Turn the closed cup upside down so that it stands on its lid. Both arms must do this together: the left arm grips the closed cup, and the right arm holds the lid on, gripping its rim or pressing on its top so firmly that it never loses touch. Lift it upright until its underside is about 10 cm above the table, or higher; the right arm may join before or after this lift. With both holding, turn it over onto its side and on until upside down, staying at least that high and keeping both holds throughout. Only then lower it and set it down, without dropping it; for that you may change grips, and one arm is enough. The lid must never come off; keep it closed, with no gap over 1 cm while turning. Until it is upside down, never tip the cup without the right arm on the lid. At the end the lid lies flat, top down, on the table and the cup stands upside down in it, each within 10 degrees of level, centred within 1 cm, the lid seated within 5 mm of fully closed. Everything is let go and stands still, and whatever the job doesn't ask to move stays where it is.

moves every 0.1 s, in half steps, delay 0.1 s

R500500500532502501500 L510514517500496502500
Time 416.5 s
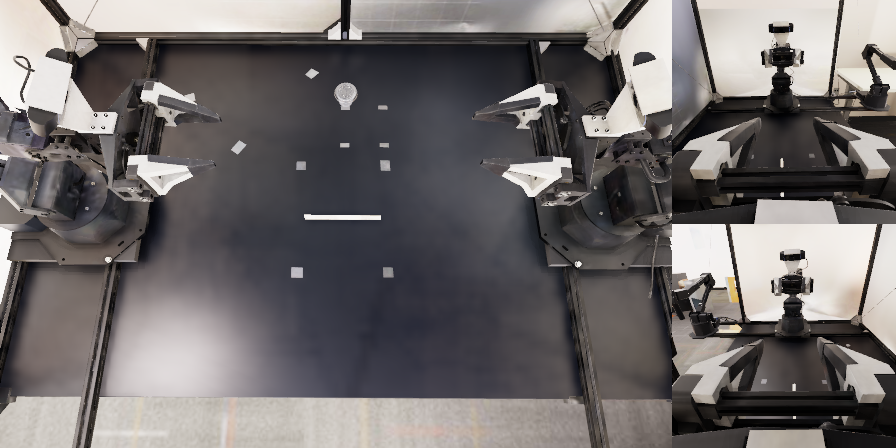C572 R543612316400493498497502600059 L463617317600498494494500400058

R500500500566504500500 L517528534499492506500
R500500502574506501500 L527540554501488508500
R500500504568506501500 L532546561503486508500
R500500504560506502500 L532550561503488510500
R500500504558506500500 L532550561501488510500
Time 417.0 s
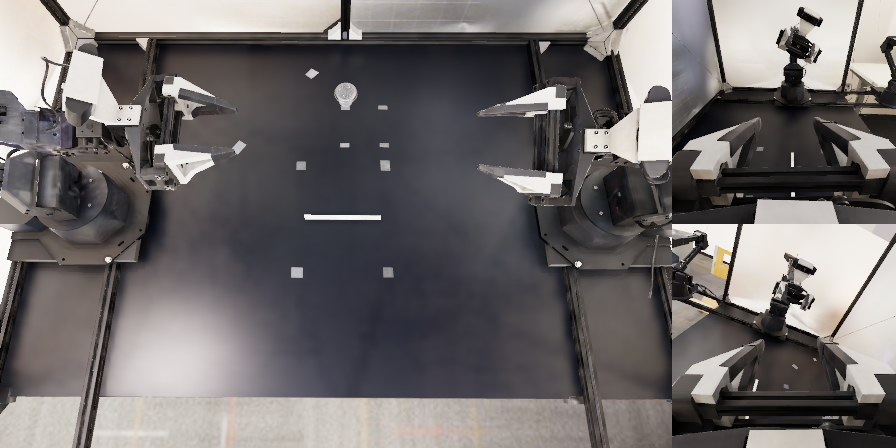C572 R543612315400494496499457590059 L468624325600502501501498400058

R498498504558506500500 L532548561501488508500
R498500504556506501500 L532544561499486508500
R499498506557506503500 L532542561499486506500
R500498504557504503500 L534538565501486506500
R500500504558504500500 L536534565500486504500
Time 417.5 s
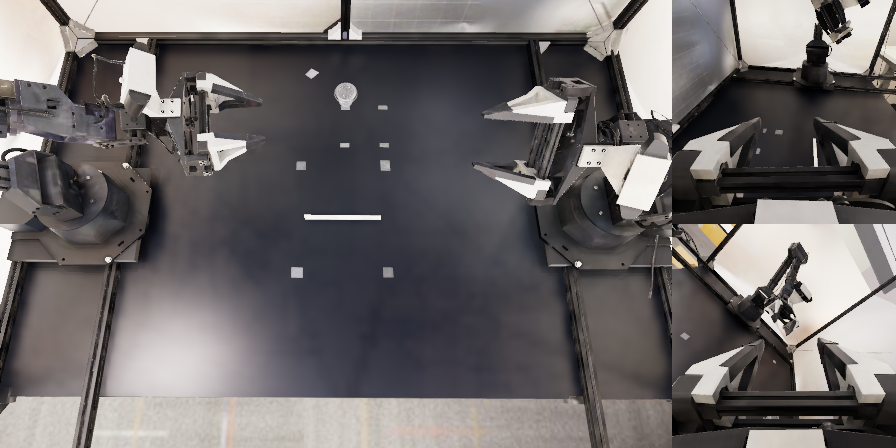C572 R543612314400495497502420560059 L474638337599513510510497401058

R501498506558506500500 L537534567500486504500
R498498504559506502500 L536534565500486504500
R500498504557506503500 L534534565500486504500
R500498504557506503500 L534536565500486504500
R500500504558506500500 L534536565500486504500
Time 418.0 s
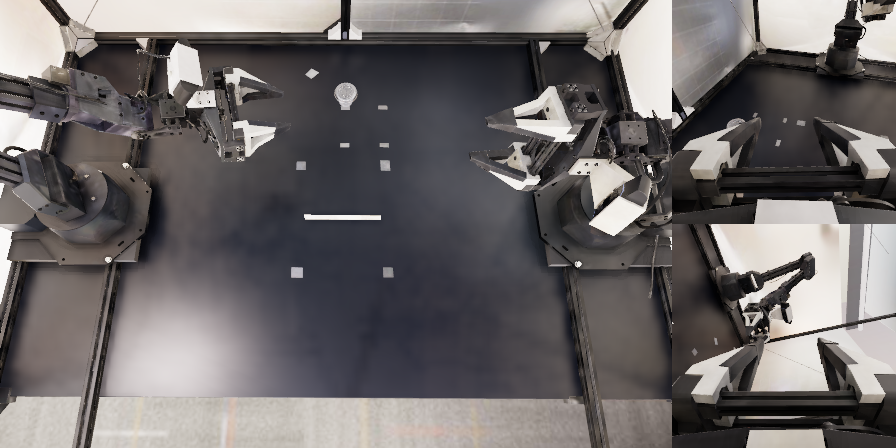C572 R543612313400496497504401516059 L481650350596520519520497402058

R501498506556506501500 L534536565500484504500
R501498506556504501500 L534538565500484504500
R501494506557506503500 L534538563500486504500
R501494506559506502500 L532538563500486504500
R500492502557504503500 L532540563502486504500
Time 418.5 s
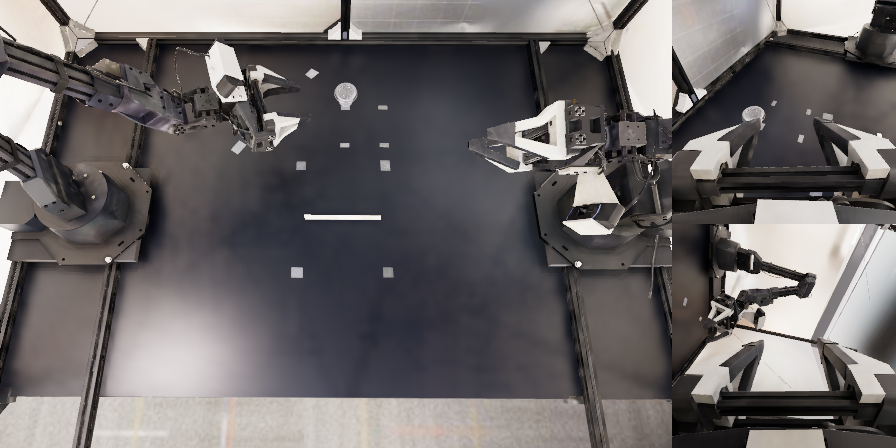C572 R543614313400497498503407464059 L488664363592528528530496405058

R500492502557504503500 L534542561502486504500
R500490504557504505500 L532542559502484504500
R500488504535504505500 L522518542502490502500
R500488504535504505500 L517514534502490500500
R500488504537504505500 L517516532502492500500
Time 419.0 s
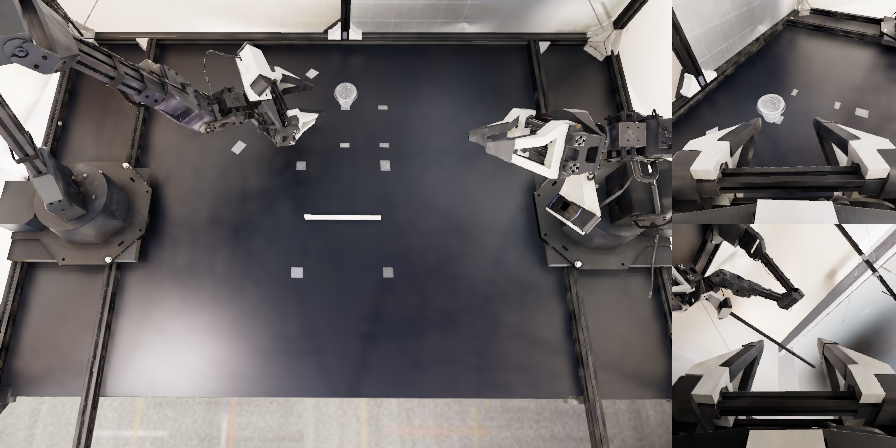C572 R543615313400497499503427432059 L493675372587534535538498408058

R500488502538502502500 L517518532502492500500
R500488502532502503500 L517510529504492500500
R500486504526504503500 L516502525504494498500
R500486504529504505500 L514500521504494498500
R500484504527502505500 L511496515504496498500
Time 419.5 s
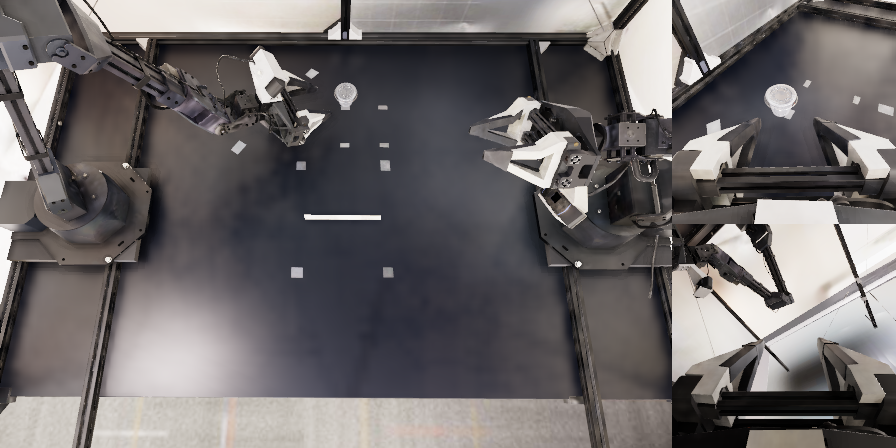C572 R543616313400497499502448414059 L495683376584537540543498410058

R500484500529502505500 L511494511504498496500
R500484502528502503500 L511494509504498496500
R500484502528502503500 L513492509504498496500
R500484502527502505500 L513490509506498497500
R500482502519502506500 L513486507504498496500
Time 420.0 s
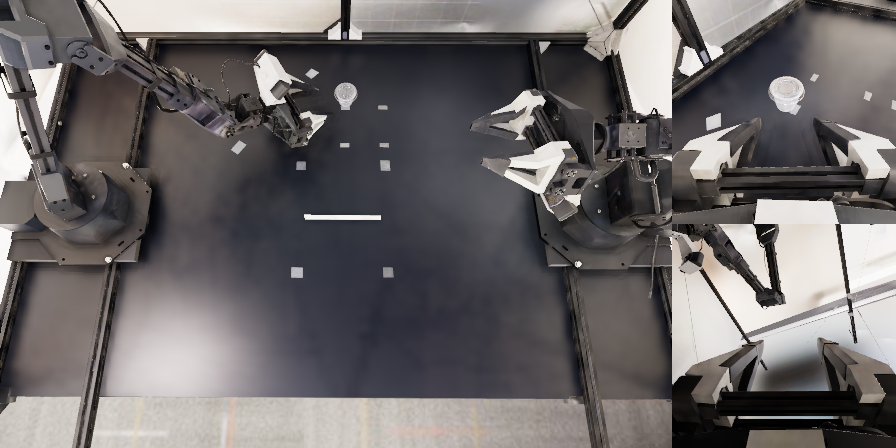C572 R543617313400498499502469405059 L495686378582539542546499411058

R500482502507502505500 L513480505504500496500
R498484502 L510478503504500496500
R500484502 L508476503504500496500
R500484500 L508476503505502493500
R500484500 L510476503505502493500
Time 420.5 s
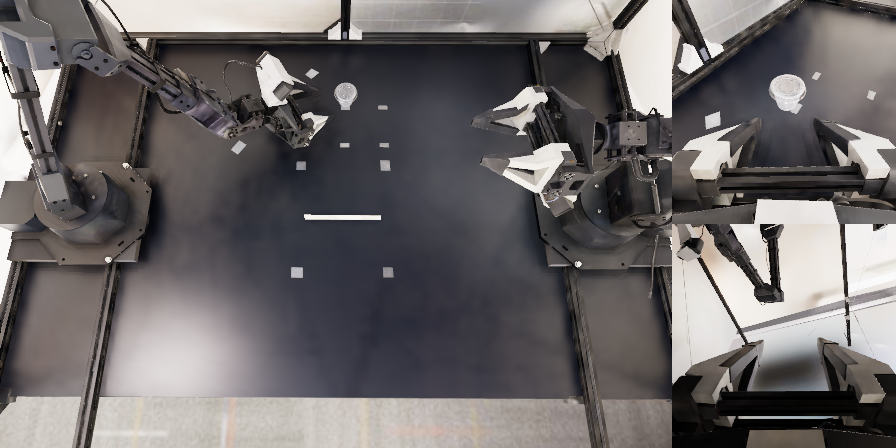C572 R543616314400497500501472404059 L495687378582539542546499411058

R498486500 L508476503504502496500
R500492500 L506480503
R500494500 L504484502
L502490504
L500494502
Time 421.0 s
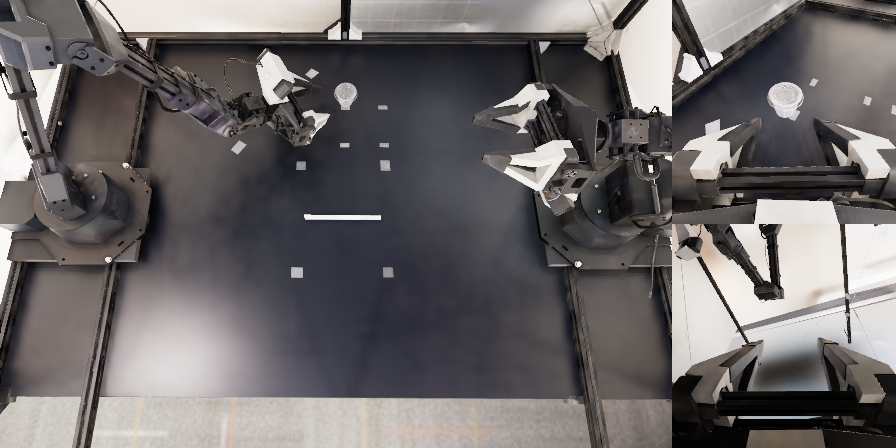C572 R543615314400495500501471404059 L496685378583537542545499411058

L500496502
hold
hold
hold
L509510505
L515522513
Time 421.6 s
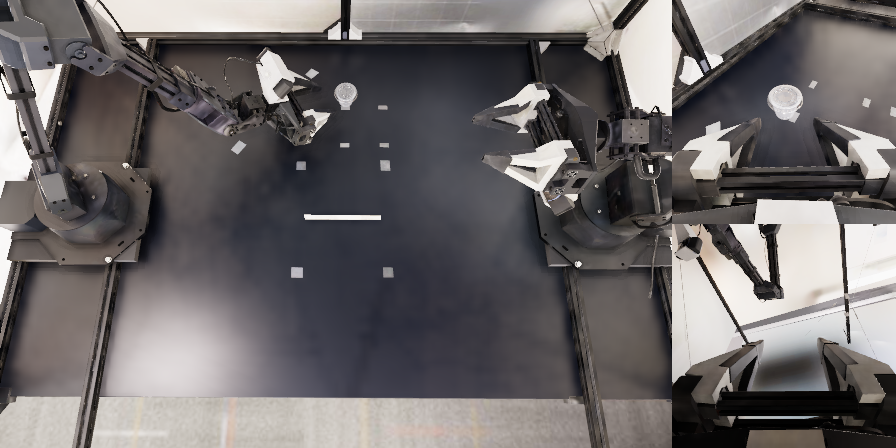C572 R543615314400495500501472404059 L497683379583536542545499411058

L522534516
L522540516
L520536516
L509528511
L507524509
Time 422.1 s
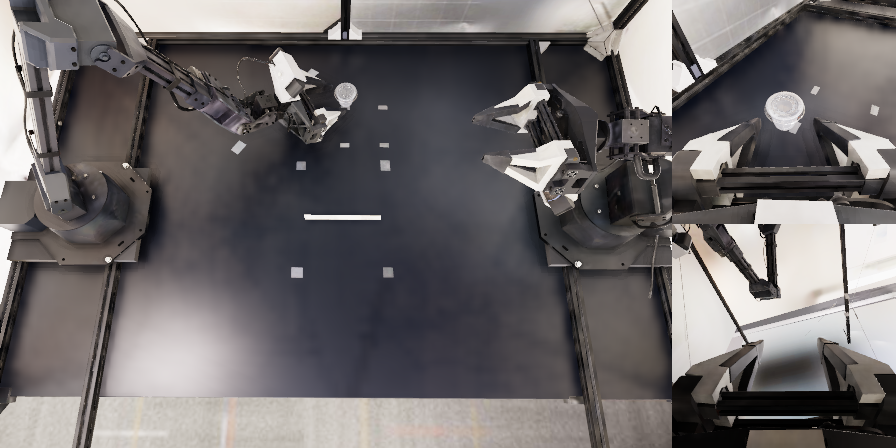C572 R543615314400495500501472404059 L502687381584535542545500410058

L505526510
L509526509
L509524509
L509524509
L507524509
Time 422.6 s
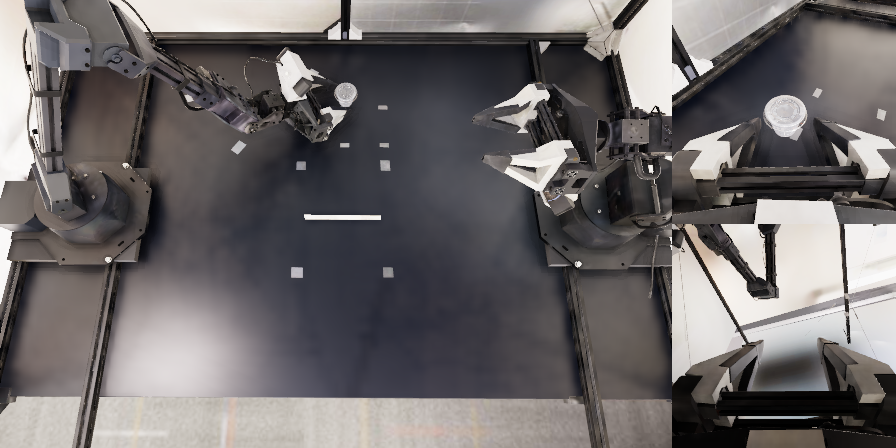C572 R543615314400495500501472404059 L505688383584535542545500410058

L503522506
L498520504
L496518502
L494516503
L496516502
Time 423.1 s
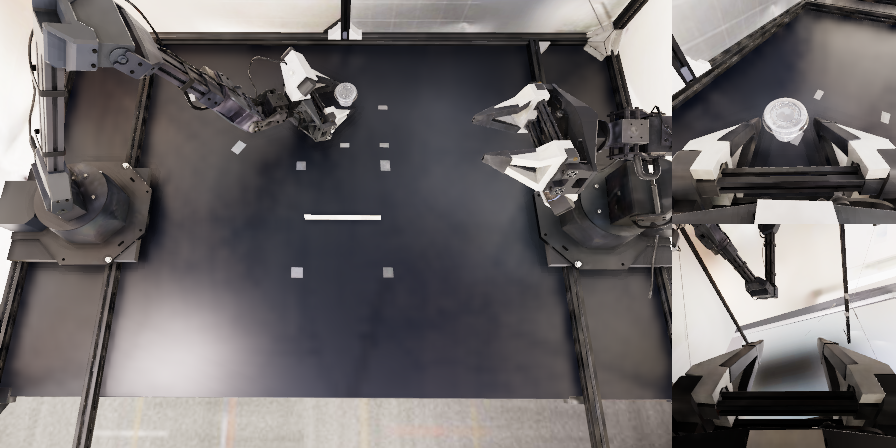C572 R543615314400495500501472404059 L506689383584535542545500410058

L496516502
L496512502
L496506502
L498504502
hold
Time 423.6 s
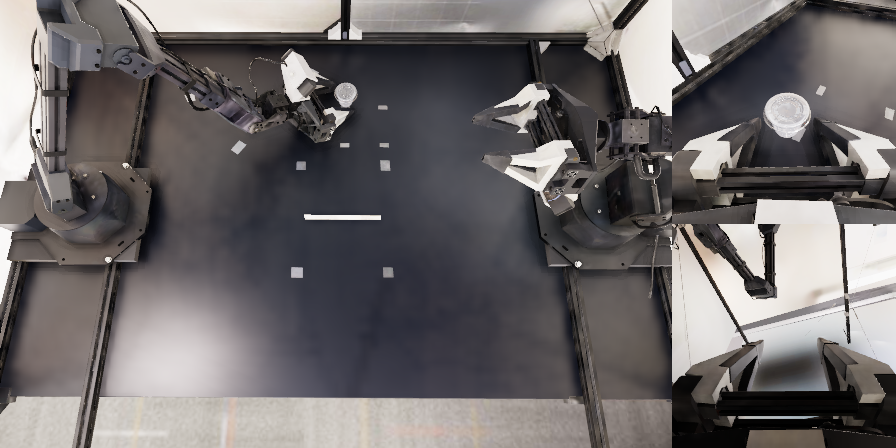C572 R543615314400495500501472404059 L506691384583536542545500411058

hold
hold
hold
L500498500500500498464
L500498500500500498464
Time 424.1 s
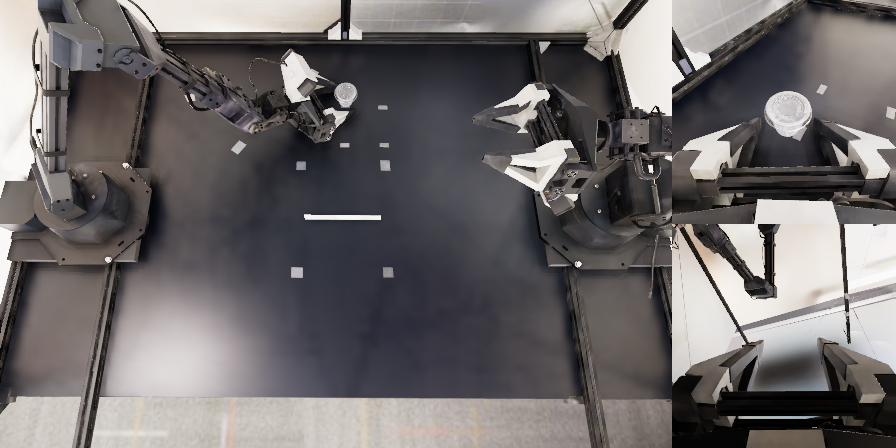C572 R543615314400495500501472404059 L506691384583537542545499411052

L500498500502500500477
L500500498502500500492
L500500498500500500492
L500500498500500500491
L500486496500502500490
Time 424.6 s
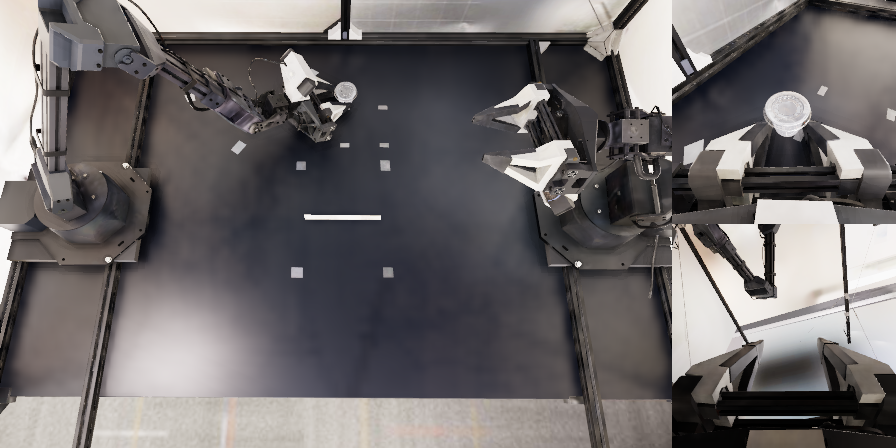C572 R543615314400495500501472404059 L506691384583536542546499411032

L499470494500506502490
R492510501502500502500 L498442482500510500490
R484518502505500506500 L495418472502512498490
R484520502 L494432476502508498490
R480534504502500504500 L492440463500508500490
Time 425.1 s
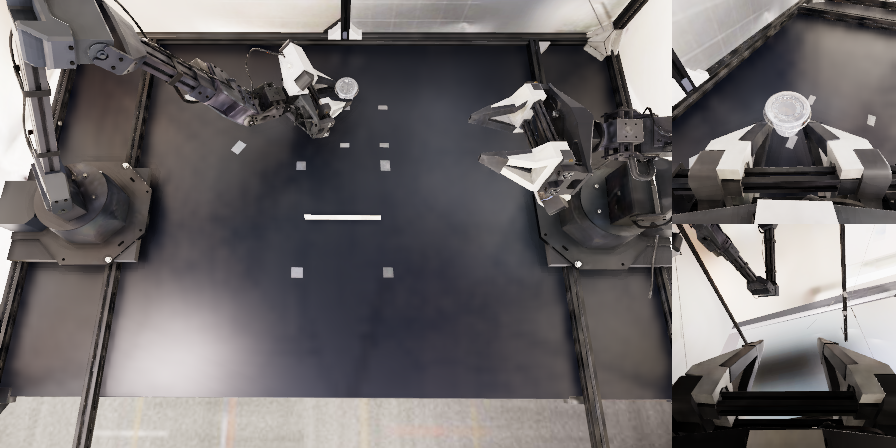C572 R542615314400492499503474403059 L506683381585536538541500409032

R474542504505502506500 L491442449498510500490
R471546507505502510500 L494434434500514500490
R480536506503502506500 L497450448500512500490
R482534502503500508500 L495458446500510500490
R476538504505502508500 L490458437500512500490
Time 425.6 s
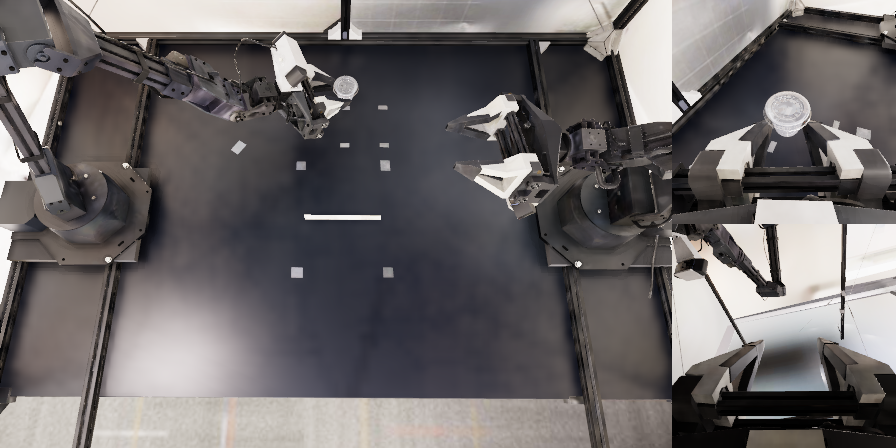C572 R536620314401486499504478403059 L505672373588536532534500406032

R472544505507502509500 L491450423500514500490
R484532504505500506500 L494462440498510500490
R484530504505500508500 L492468440498510500490
R480534504507502507500 L489470433498510500490
R475538506507502511500 L488464421498512500490
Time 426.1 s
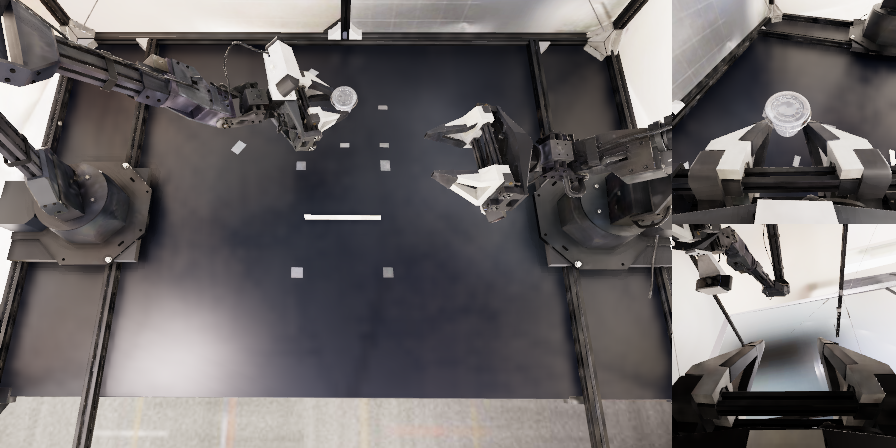C572 R529629314402480498505483402059 L504663359590536524526499404032

R482524506505502510500 L492474436500510500490
R480518506505502510500 L490476439500510500490
R476520506507502511500 L487476433500510500490
R471524507507502513500 L488470419500514500490
R482516506505502510500 L492480436500510502490
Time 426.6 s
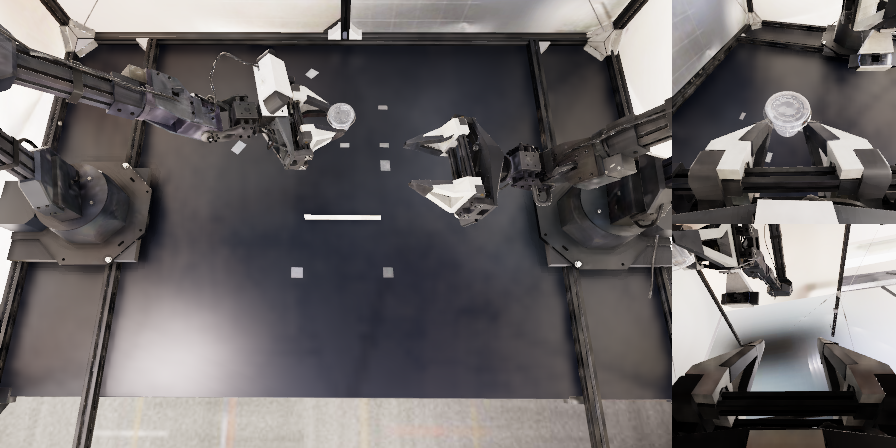C572 R523634315403474498506487401059 L503657346592536518520499402032

R480514506505502512500 L490482439500510502490
R476518506507502511500 L487484433498510502490
R472520505509502513500 L486480421498512502490
R482514506507502509500 L490488435498510502490
R484510506505502510500 L491488447498508500490
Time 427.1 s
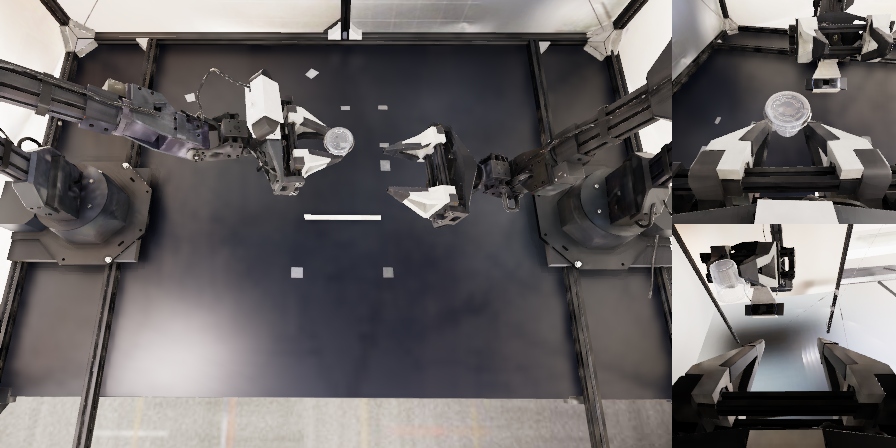C572 R517640315405468497506492401059 L502652332593536510511500401032

R482508506505502510500 L490494455498508502490
R482506504505502510500 L490492455500508502490
R488502503505500508500 L492494459500508502490
R492500505505500506500 L491498467
R494498505503502506500 L493498473
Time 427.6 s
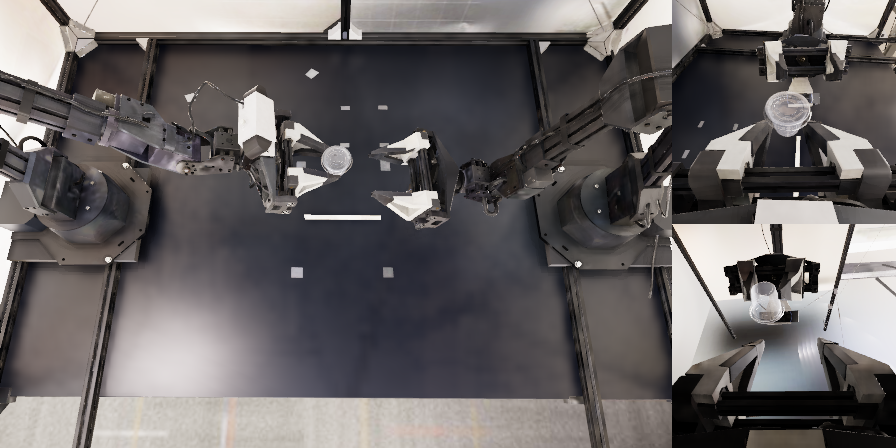C572 R512643315407463496506495400059 L501650323593536506506499400032

R496496504503502506500 L494500475500504502490
R496496504503502506500 L494500476
R498494504503502506500 L494500480
R498494502 L494500478500504500490
R500492502 L496500480
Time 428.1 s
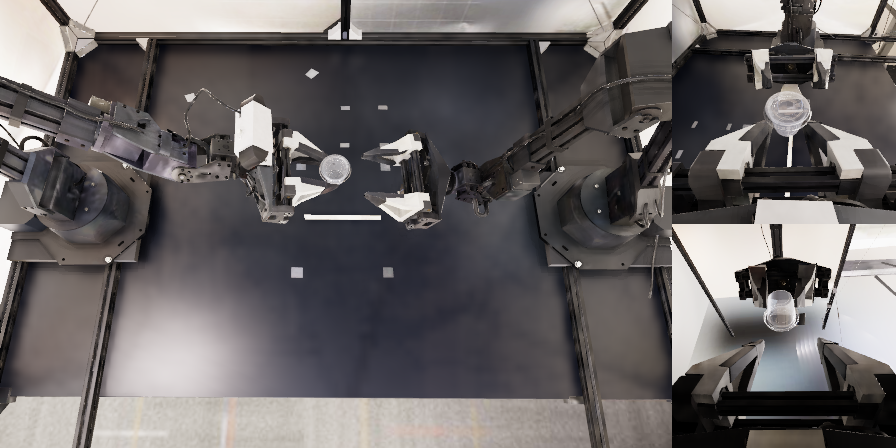C572 R509644316408461496506497400059 L500649319593536504505499400032

R502492502 L495502488
R506492499 L495502492
R506492499 L495502494
R508490499 L496504496
R508490499 L497504494
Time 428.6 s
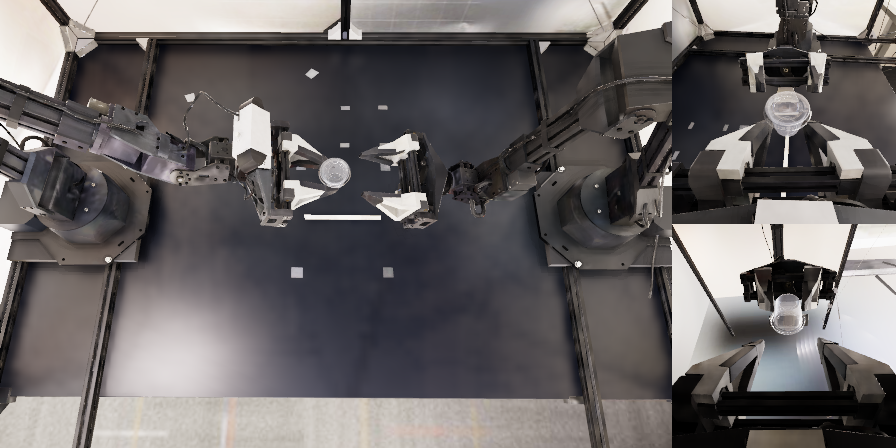C572 R509645316408461496505497400059 L500648317593535504504499400032

R508490499 L495504494
R506492499 L496504496
R506494499 L498502496
R504496500
hold
hold
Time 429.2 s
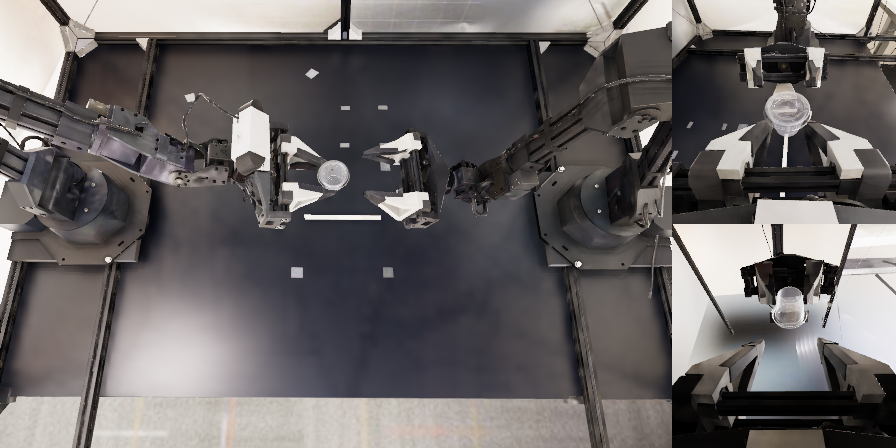C572 R509644316408460496505497400059 L499649317593536503503499400032

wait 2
R488500499
R474502499
R462504498
R457508494
R465512495
R470510497
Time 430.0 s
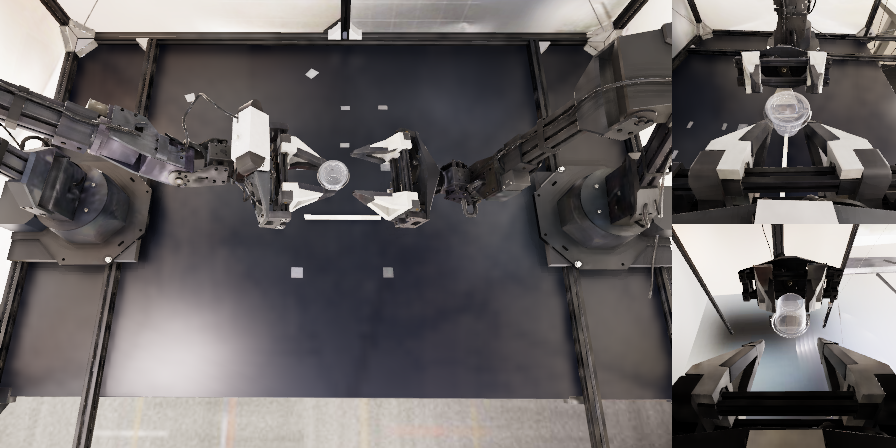C572 R505643316409459496505497400059 L499649317593536503503499400032

R472510497
R472508499
R474508497
R480508496
R480508496
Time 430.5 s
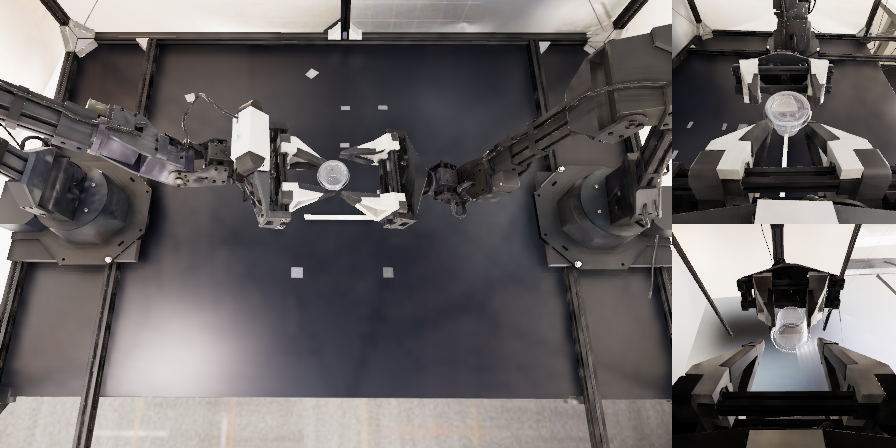C572 R500643316409459497505498400059 L499649317593536503503499400032

R478510496
R480508498
R486508497
R490508497
R492506497
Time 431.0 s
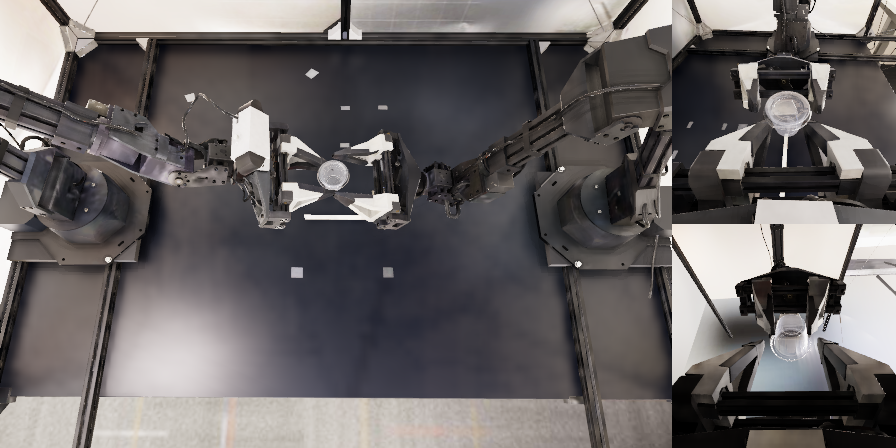C572 R498644315409459497505498400059 L499649317593536503503499400032

R492506497
R492506499
R494506499
R498504500
hold
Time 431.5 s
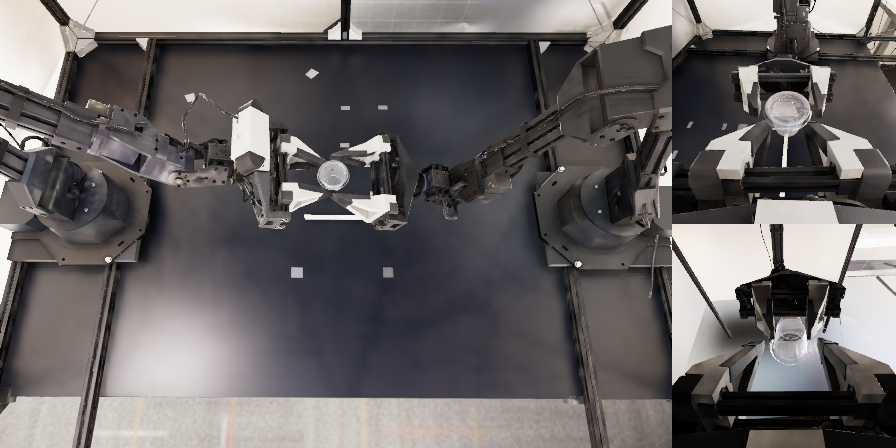C572 R497644315409460496505498400059 L499649317593536503503499400032

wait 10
R500496500
R500496500
R500494500502500500481
R500492500502500502481
R500490500500500502488
R500490502500500502492
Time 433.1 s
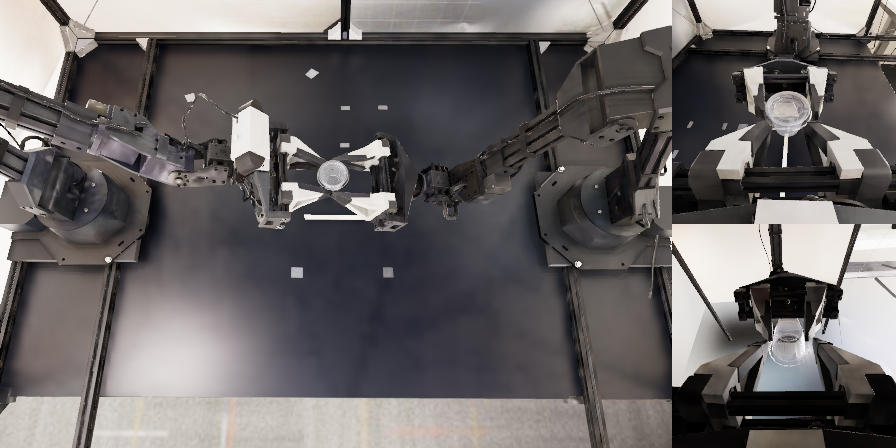C572 R497645315408461496506498400048 L499649317593536503503499400032

R500490502502500502492
R500490502502500502492
R500494504492498501490 L500496500490498499490
R501498506484494498490 L500492500482494496490
R501502506471492493494 L500488500469488491490
R503504506465490489500 L500488504463484488490
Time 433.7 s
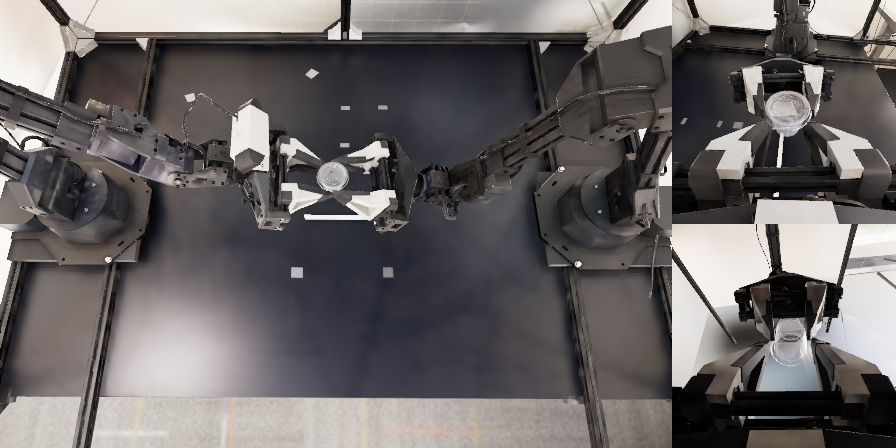C572 R497645315408461496509490401044 L499649316593536502505492400032

R502504504460488486500 L502486502458484484490
R504506504460488484495 L502488502458486484490
R504508504460490484505 L504492504458486484490
R504510504460490484500 L504496504458486484490
R504512502460490484500 L504498504456486484490
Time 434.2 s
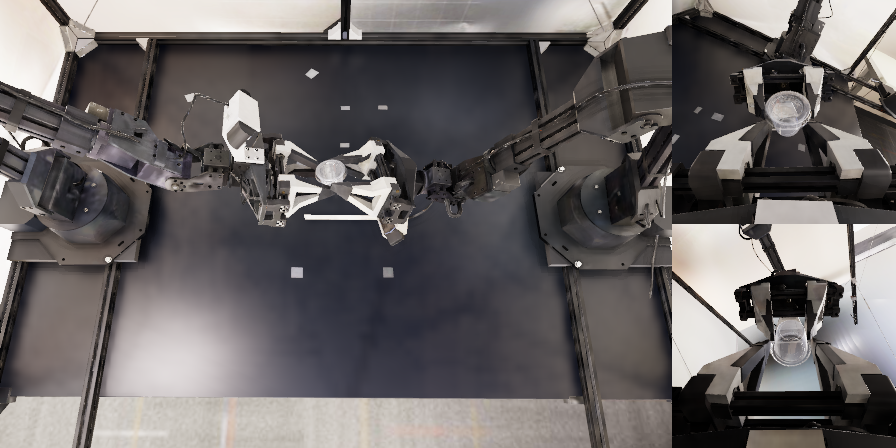C572 R497643315405468498517458411044 L499647315596527502513461409032

R504512502460490484500 L502498504456488486490
R504512502460492482500 L502498504456488486490
R504514502460492482500 L503498506456488486490
R504514502458492482500 L502498504456490486490
R504514500458492482500 L503500506456490486490
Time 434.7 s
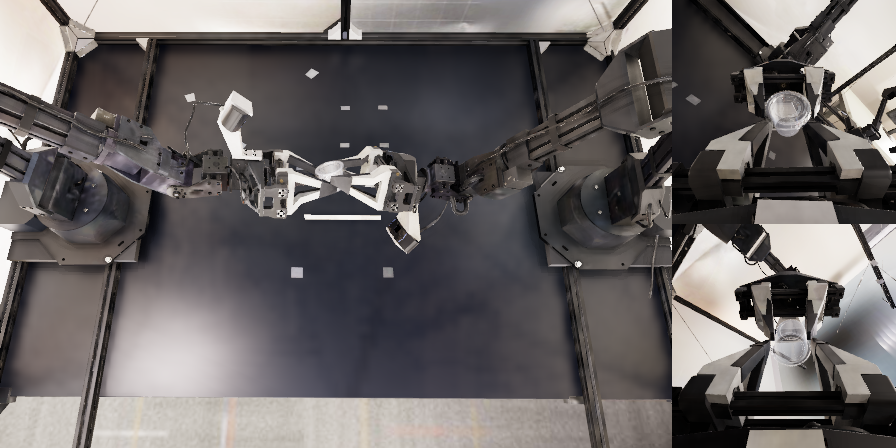C572 R497642315402478499517427434044 L500646314598518503515429431032

R504516500458494482500 L503498506456492486490
R504514498458494482500 L500500504456492486490
R504514500458494482500 L501500506456492486490
R506516497458494482500 L501502506456492486490
R506516497458496482500 L501502506457494488490
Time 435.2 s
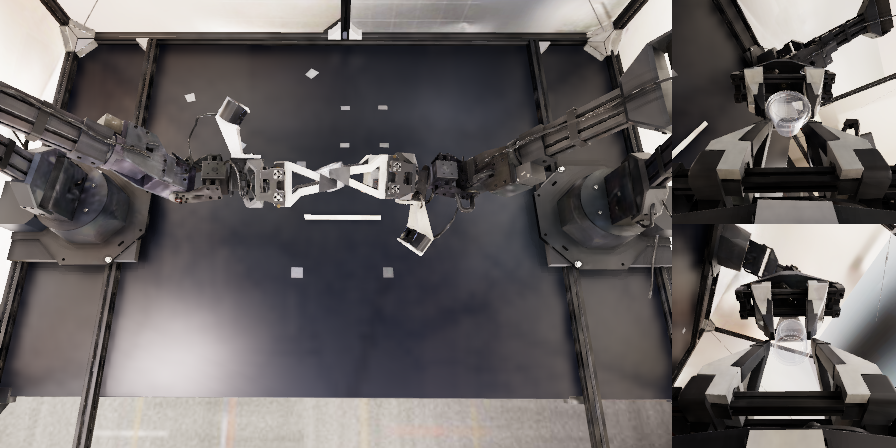C572 R497642316401488500511408463044 L500645314600508504509409461032

R506514497458496482500 L501502506457494488490
R506516497458498482500 L501502508457496488490
R504514496458498484500 L501504506457496488490
R504514496456498484500 L499506508457498488490
R504512498456498484500 L499506508455498488490
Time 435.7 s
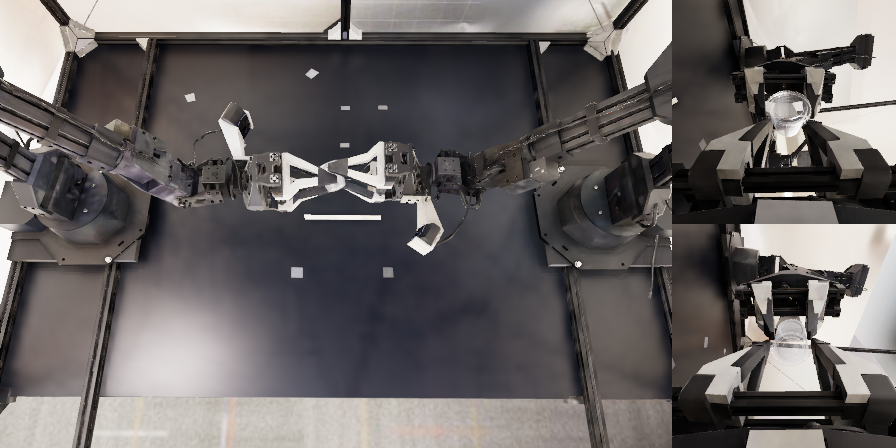C572 R497642316400498501502400493044 L500644313600501505502400491032

R504512496456498484500 L499506508457498488490
R504512498458500484500 L497504508457498488490
R502510496458502484500 L497506508457500488490
R502508496458502484500 L497506508457500488490
R504510496456502484500 L497506508457502488490
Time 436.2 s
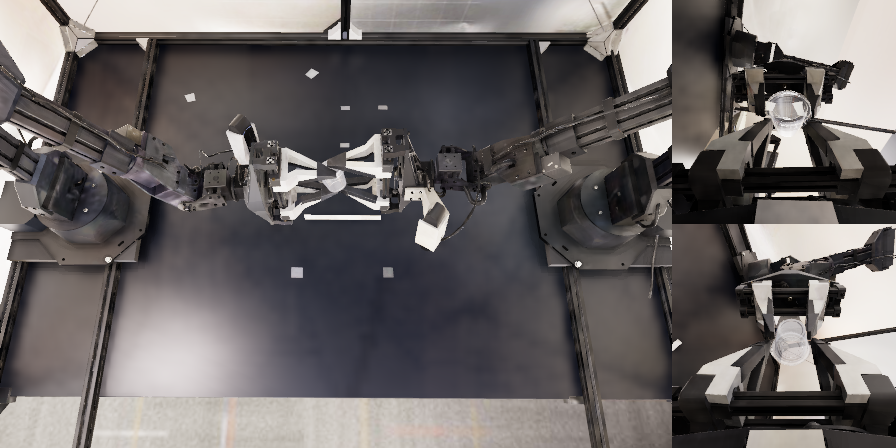C572 R497642317400509501492404527044 L501643313600493505492404526032

R502508496456502484500 L497506508457502488490
R502508496456504484500 L497506508457504488490
R502506496458504484500 L497508510457504490490
R502506496458506486500 L497508508457504490490
R500504496458506486500 L497508508459504490490
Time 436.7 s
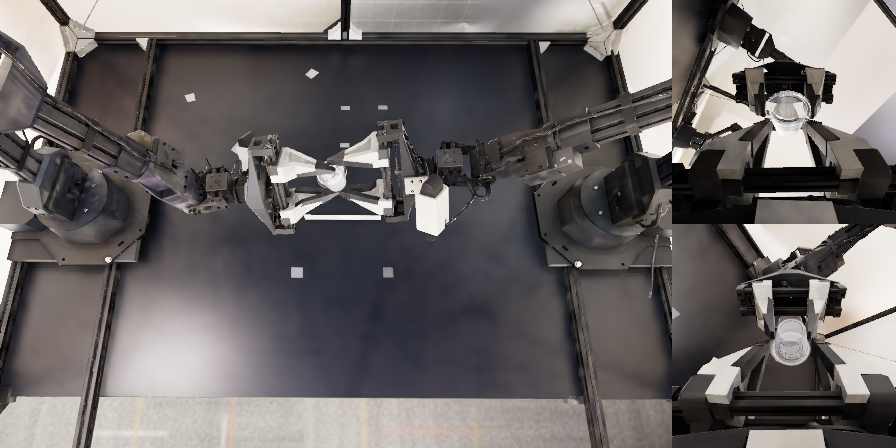C572 R497643317402520499484421559044 L501642314599485506484420558032

R502504496458506486500 L497506508459506488490
R502502496458506486500 L497506508457506488490
R502500498458508486500 L497506508457508488490
R502498500458510486500 L499504510457508488490
R502500500461510488500 L499506510457508490490
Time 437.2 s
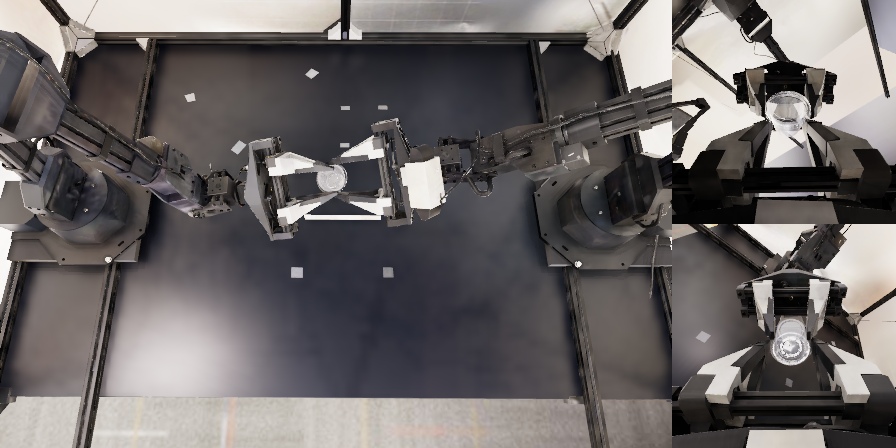C572 R497644317405531497481451585044 L500641314597477506483449584032

R500498502461510488500 L499506510459508490490
R500498502461512488500 L499506510459510488490
R500498502461512488500 L499504510457510488490
R500496502461514488500 L499506510457512488490
R500496502463514488500 L499504510459512488490
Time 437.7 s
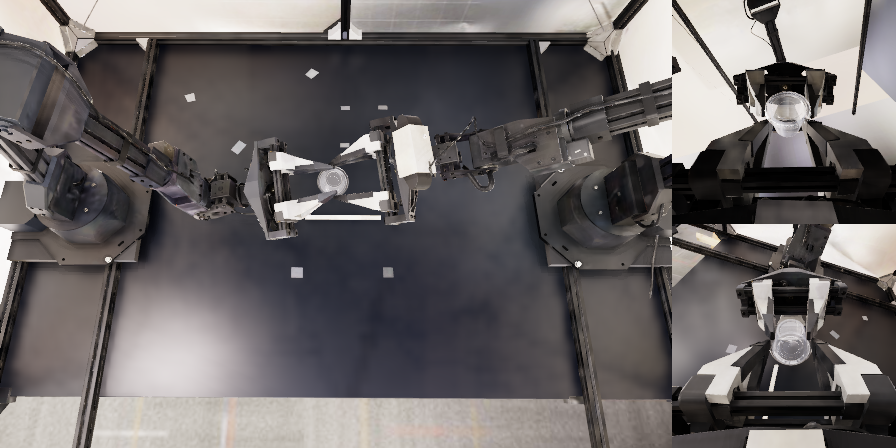C572 R497645317408538495486481597044 L500641315595471506487477597032

R500492502469512489500 L499504510465510489490
R500494504475510492500 L501504510471508491490
R500494504487506495500 L501504510483504496490
R499492506 L501504510492500499490
R499492506 L499504510
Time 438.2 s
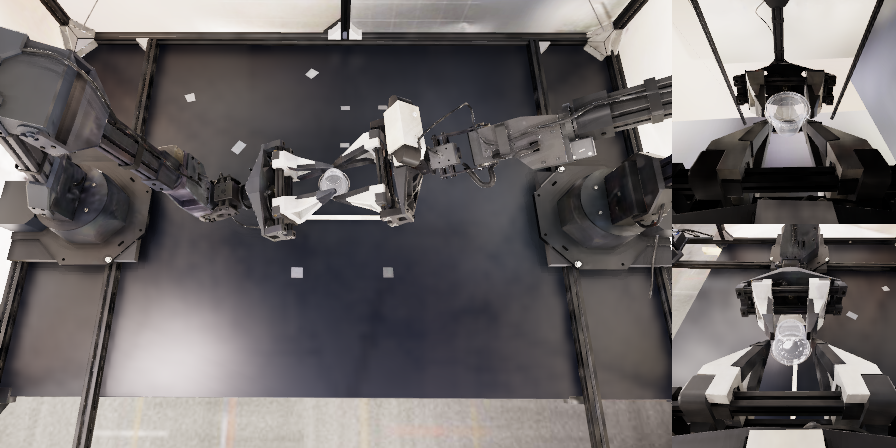C572 R497645317410544493494503600044 L500641315594466506494499600032

R499494506 L499504508
R499492506 L499504508
R498492504 L501504508
R498492504 L501504508
R498494504 L501504508
R498494504 L501504506
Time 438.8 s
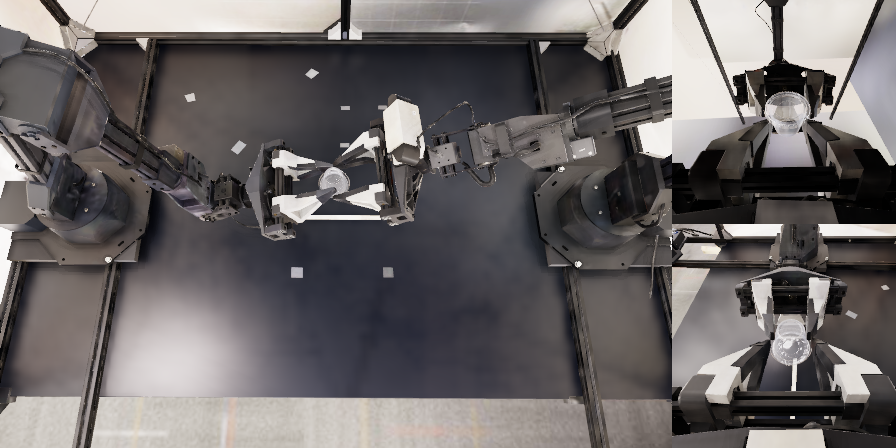C572 R497645317410544493494503600044 L500641316594466506494500600032

R498494500 L500504504
R498494500 L500504502
R498494500 L500504502
R498496500 L498502500500500502527
R500500498 L498500500500500502527
R500504496 L492498499500500502519
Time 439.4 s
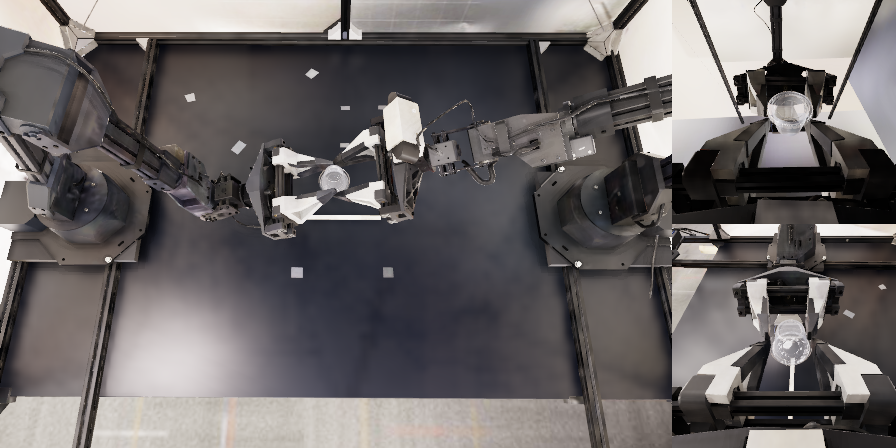C572 R498645319410544495496502600044 L500641315594465506494501600054

R501506486 L488492501
R501524488 L478486502
R503542488 L470480501
R508572497498496500500 L453472496
R513600509 L441464492
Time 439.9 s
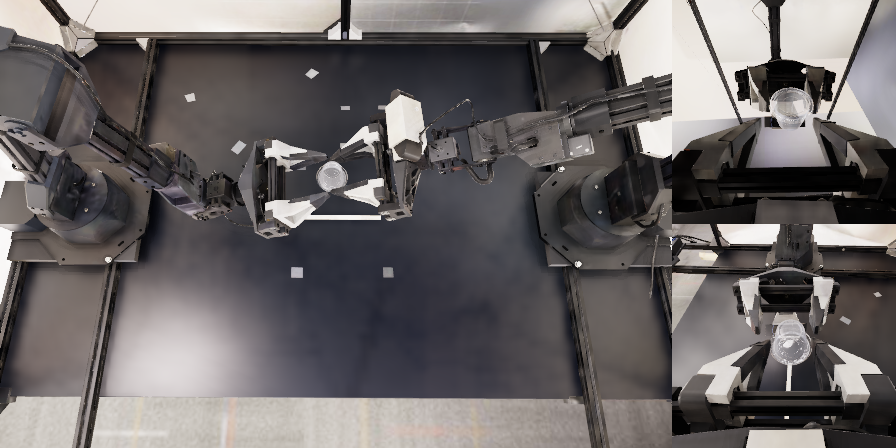C572 R497646318408540494493501600044 L495639317594467508492501600057

R513586513 L453472490
R519586526497502494500 L454476486
R521594530 L449474487
R521594530497502494500 L449476487
R523596532 L457480488
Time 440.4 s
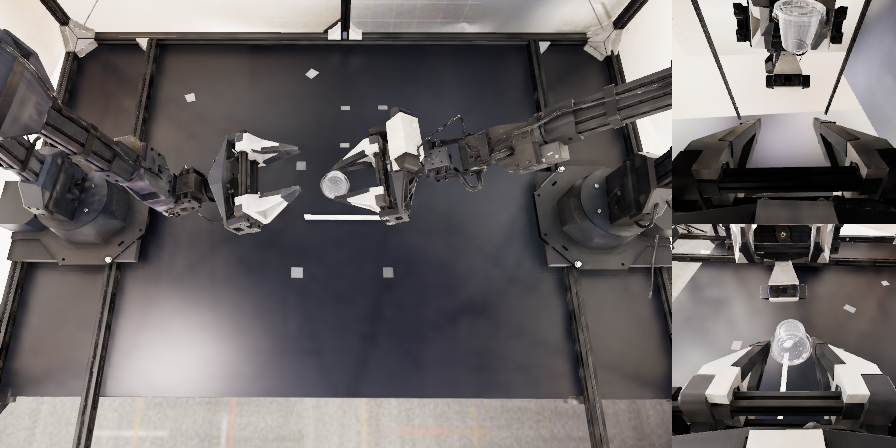C572 R498658322408538493493501600044 L486635317594467508492502600057

R523600532498502496500 L465484489
R525594528 L471486489
R524592522 L481490490
R522586516 L489496489
R523582512497500494500 L495498490
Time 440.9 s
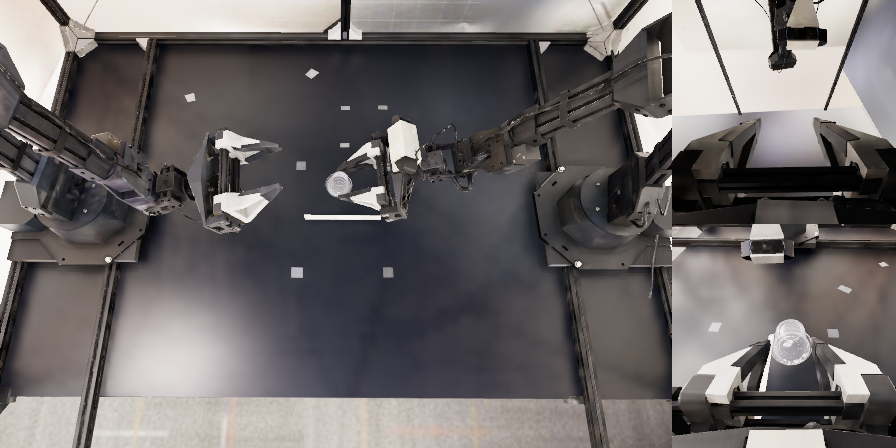C572 R500673328407537494493501600044 L480633316594466508492502600057

R521566508497500494500 L495498490
R520558504497500494500 L495496490
R520556502497500492500 L495498490
R518552500497500494500 L497498492
R518546502497502494500
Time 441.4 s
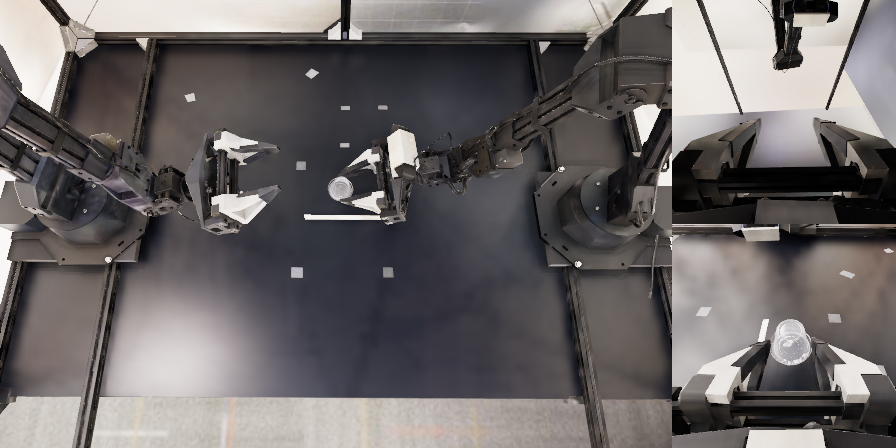C572 R501681330407536493493501600044 L480632316594466507493501600057

R516540500497502494500
R516540500497502492500
R514540499497502492500
R514538499497500494500
R514532499
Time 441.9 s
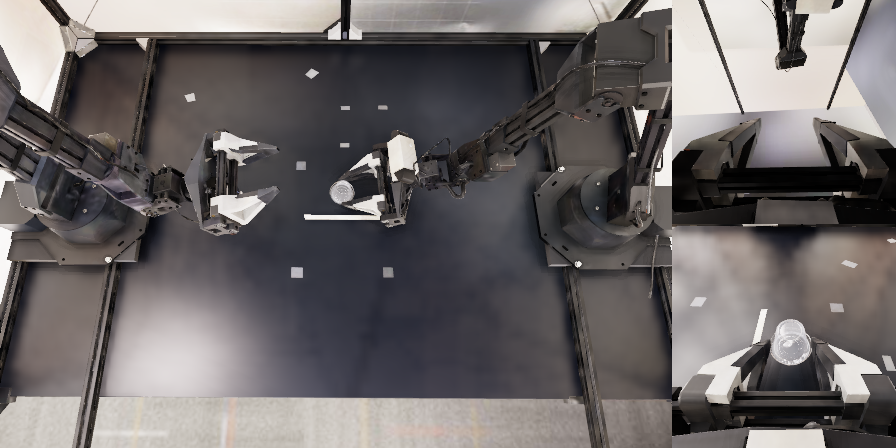C572 R501685330407536493493501600044 L480632315594466507493501600057

R512526499
R512522501497502494500
R512522501497502494500
R514522501497502494500
R514522499497500494500
